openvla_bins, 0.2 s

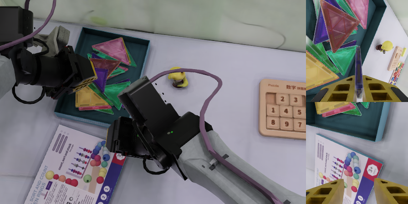R -57 78 761, -47 13 87, 87 20 44, 33. L -128 -53 796, 68 4 73, 65 -50 -57, 4. Camera 817, 0 -35 -94

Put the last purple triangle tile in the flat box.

122 144 123 135 139 136 93 136 131 131 128 130 133 0
